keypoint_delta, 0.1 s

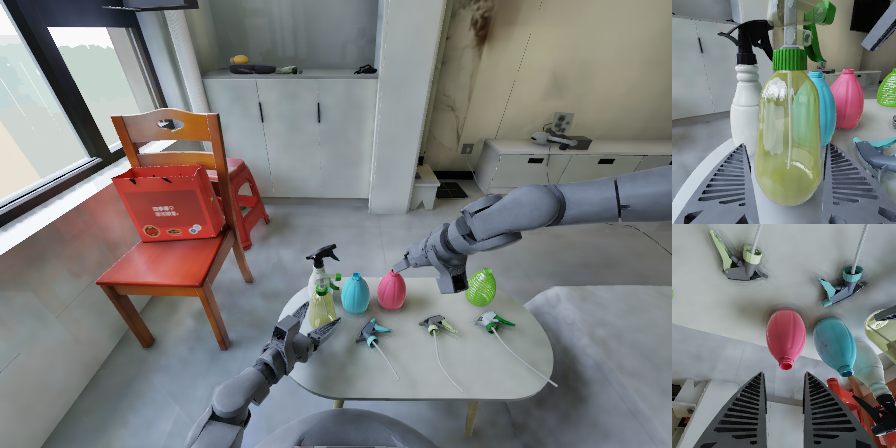R 192 544 550, -20 82 54, -94 0 -34, 51. L -45 689 502, 48 26 83, 87 0 -50, 102. Base. Camera 735, 0 58 81, 100 1 0

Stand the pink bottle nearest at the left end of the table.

R494525516505500501496501499 L500500500505500497495500503 B500500500
